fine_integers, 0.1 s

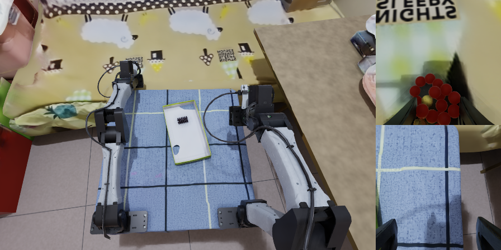R 351 -229 235, 59 -1 -81, 1 -100 2, 70. L 696 236 21, 70 0 -72, 1 -100 0, 36. Camera -1 -6 865, 44 -3 -90, -4 -100 2
35130,-22858,23520,29679,265,9734,7050,69574,23628,2087,-29117,-92,-11787,3619

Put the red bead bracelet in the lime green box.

35250,-22610,25479,29641,592,10511,7050,69550,23628,2090,-29128,-92,-11759,3118
